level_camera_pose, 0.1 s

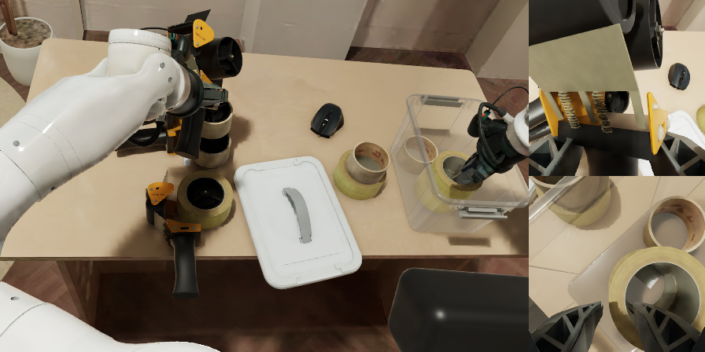R 534 718 563, -18 97 15, 62 0 78, 34. L -12 624 590, 31 75 59, 95 -25 -18, 41. Camera 853, 14 81 57, 99 -17 0
R633679391482597515562500578034 L497656397531575559595475482041

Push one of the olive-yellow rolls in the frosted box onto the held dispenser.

R633683391482597515562500578033 L497656397531575559595475482000
